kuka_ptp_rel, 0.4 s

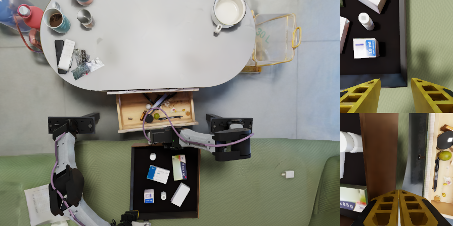R joints 94 107 50 -23 -19 2, -74 -62 -28, -33 15 -93, 94 8 -33, 0. L joints -148 126 109 -50 -13 -58, -417 74 95, -19 -38 -90, -98 -1 21, 40. Camera 151 2 1101, -8 -7 -99, 1 -100 7

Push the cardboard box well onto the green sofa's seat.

R: PTP_REL {A1 4.44, A2 -0.03, A3 0.41, A4 1.16, A5 1.03, A6 4.77}
L: GRIP(39.6)
